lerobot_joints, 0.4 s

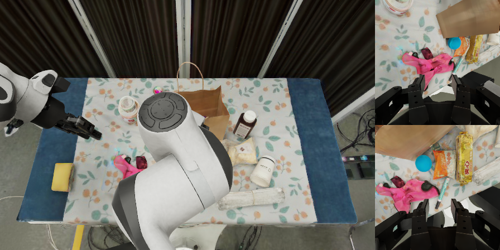R joints 27 -18 13 -140 5 122 14, 333 34 268, -1 -1 -100, -38 -92 1, 36. L joints 16 -15 4 -138 -26 106 -5, 399 290 272, -8 -49 -87, -14 -86 49, 44. Camera 196 -17 884, 39 6 -92, 10 -99 -2
{"right_j1.pos": 27.0, "right_j2.pos": -17.7, "right_j3.pos": 12.8, "right_j4.pos": -140.0, "right_j5.pos": 4.7, "right_j6.pos": 122.0, "right_j7.pos": 14.2, "right_grip.pos": 42, "left_j1.pos": 16.1, "left_j2.pos": -14.8, "left_j3.pos": 3.6, "left_j4.pos": -137.9, "left_j5.pos": -25.8, "left_j6.pos": 106.5, "left_j7.pos": -5.4, "left_grip.pos": 52}

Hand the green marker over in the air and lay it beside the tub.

{"right_j1.pos": 25.1, "right_j2.pos": -9.4, "right_j3.pos": 17.3, "right_j4.pos": -153.5, "right_j5.pos": 4.8, "right_j6.pos": 144.5, "right_j7.pos": 30.9, "right_grip.pos": 42, "left_j1.pos": 16.3, "left_j2.pos": -14.9, "left_j3.pos": 3.3, "left_j4.pos": -138.1, "left_j5.pos": -25.6, "left_j6.pos": 106.6, "left_j7.pos": -5.7, "left_grip.pos": 52}
